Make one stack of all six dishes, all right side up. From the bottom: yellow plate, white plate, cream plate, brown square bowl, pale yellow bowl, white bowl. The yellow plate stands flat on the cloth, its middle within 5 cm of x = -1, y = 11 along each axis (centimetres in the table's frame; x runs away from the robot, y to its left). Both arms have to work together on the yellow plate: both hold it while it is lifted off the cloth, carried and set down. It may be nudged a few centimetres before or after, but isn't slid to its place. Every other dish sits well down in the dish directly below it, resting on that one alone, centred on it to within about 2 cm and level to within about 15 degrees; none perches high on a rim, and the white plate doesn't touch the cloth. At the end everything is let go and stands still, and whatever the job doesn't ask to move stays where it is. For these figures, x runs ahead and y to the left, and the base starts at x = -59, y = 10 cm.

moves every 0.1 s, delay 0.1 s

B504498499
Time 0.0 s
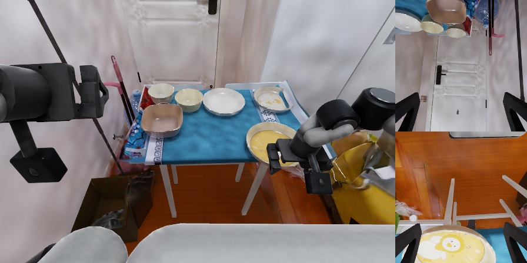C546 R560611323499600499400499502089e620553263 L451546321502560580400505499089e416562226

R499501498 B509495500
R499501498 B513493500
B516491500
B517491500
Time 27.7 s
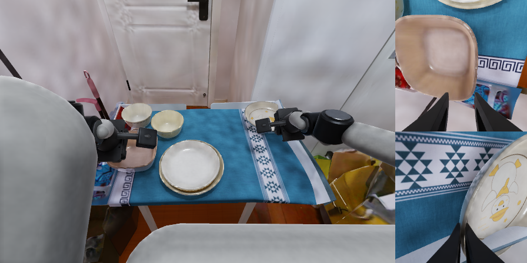C546 R567626371494587549490451586005e612559272 L446608332498595531505531405027e410517252

hold
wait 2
R499486500
R499473499500499500496
R488462490501489500496
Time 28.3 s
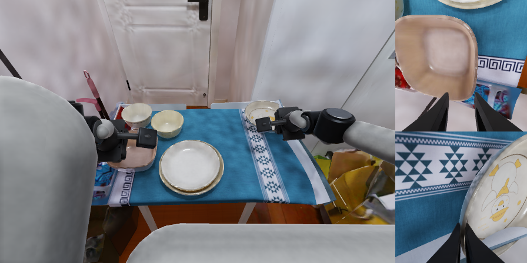C546 R567625370493587549490451587005e612559272 L446608332498595531505531405027e410517252

R480460480501481499496
R469479469500475499496
R467496466499473499496
R464505465498472500496
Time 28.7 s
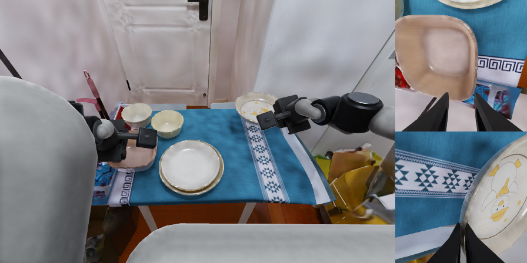C546 R557610363481586547467450580005e616546269 L446608332498595531505531405027e410517252

R462506466499471500496
R460505469500472500496
R458504471500472500496e495503508
R454505472499471500496e492508513
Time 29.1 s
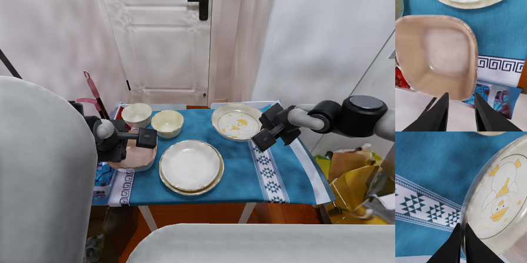C546 R545611352467587537441450564005e617544267 L446608332498595531505531405027e410517252

R453502475499470500496
R454499481501472500496
R450501478500471500496
R455515480499475500496
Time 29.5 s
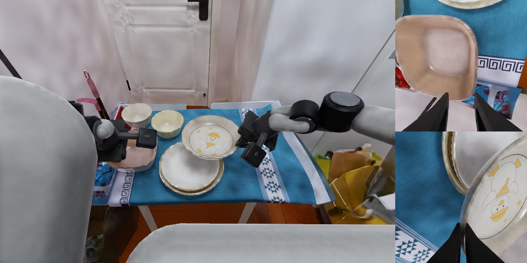C546 R524611341454587519419450531005e613550274 L446608332498595531505531405027e410517252

R461526483499480501496
R479537489498490500496
R491541491498496500496
R497535492
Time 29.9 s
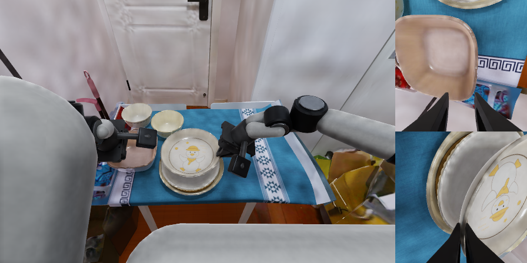C546 R513619338452587509414451512005e606561281 L446608332498595531505531405027e410517252

R497526492
R495513493
R496507494
R497505494
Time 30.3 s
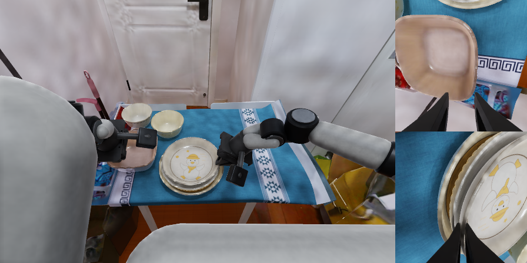C546 R513627338452587508414451512005e604565281 L446608332498595531505531405027e410517252

R497505494
R497505493
R497505494
R498503496
R498502496
R499502497
hold
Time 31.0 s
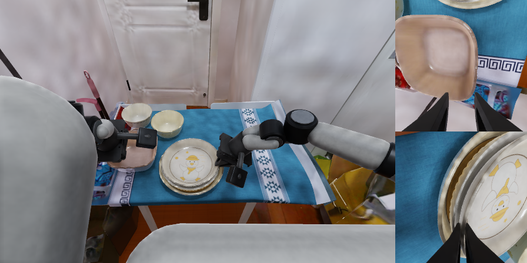C546 R512627337451587507414451512005e604565281 L446608332498595531505531405027e410517252

hold
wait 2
R500500500500500500514 L500511499
R500500500500500500507 L500523499
R506489499500500500505 L499538499
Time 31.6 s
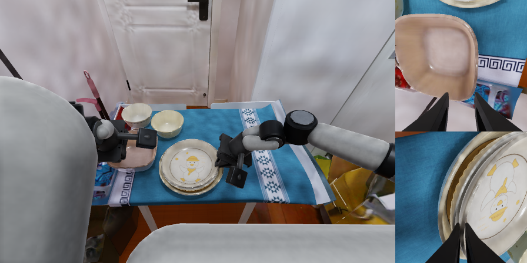C546 R512628337451587507414451512006e604566281 L446608332498595531505532405027e409517252

R514479498 L501547498
R527466498500500499505 L501540501
R538458503501501499505 L502530503
R555464504501501498512 L502515504
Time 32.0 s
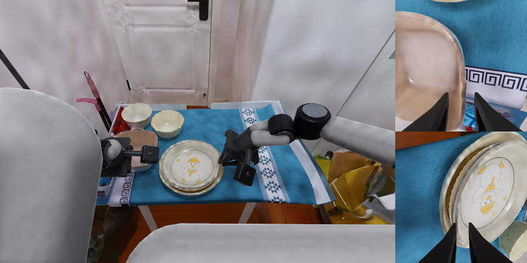C546 R517619334449586505415449512014e608558278 L445625332498595530505530405027e408528258

R563472501501501498510 L501505503e504499505
R554481500501501498510 L501500502501499500473e504494504
R540485500501501498506 L501495507502500500473
R519491500 L503494509503501499485
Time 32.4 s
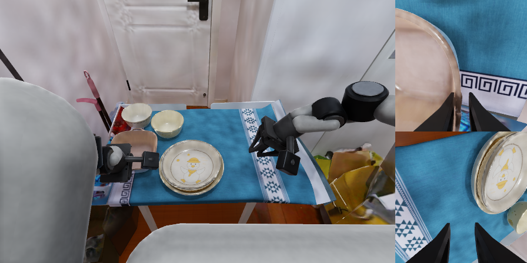C546 R537610335451587507414450512026e616542271 L445629331497596528506528404015e409529260

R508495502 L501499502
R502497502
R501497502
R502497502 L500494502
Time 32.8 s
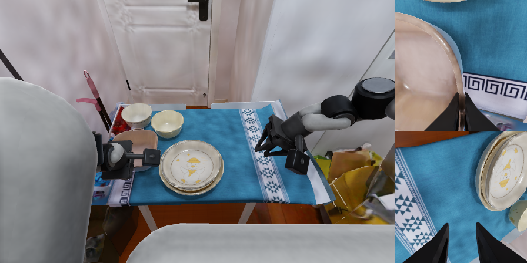C546 R541608334451587506414451512029e616539269 L446628333498595530505530405005e409529260

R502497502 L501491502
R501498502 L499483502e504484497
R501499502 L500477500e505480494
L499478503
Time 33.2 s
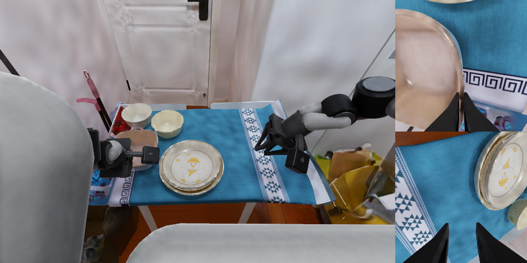C546 R540607334451587507414450512029e616539269 L446624332498595531506531405003e409526259

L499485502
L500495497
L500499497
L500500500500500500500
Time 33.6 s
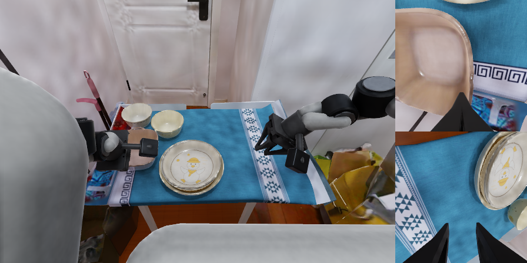C546 R540607334451587507414450512029e616539269 L445618334498594533505533406000e410522257

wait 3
L501503499500500500530
L502505499500500500530
L504512498499498500524
L505518497497496500506
